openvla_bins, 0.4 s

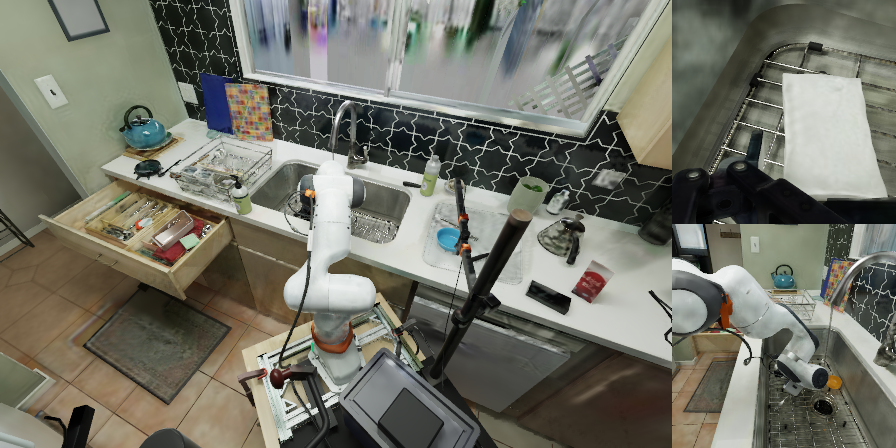R -226 -11 1582, -84 32 44, 12 -69 72, 88. Camera 1169, 1 -72 -69

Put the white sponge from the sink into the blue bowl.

125 136 136 128 128 128 255
